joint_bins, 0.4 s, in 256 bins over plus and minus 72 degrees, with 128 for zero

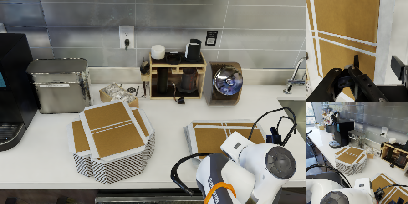R joints -122 62 73 -119 -50 156 -121, 476 -476 80, 65 1 -76, -76 -2 -65, 55. Camera -106 -212 777, 79 1 -62, 3 -100 2

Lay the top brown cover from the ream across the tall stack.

127 128 129 127 128 128 128 4
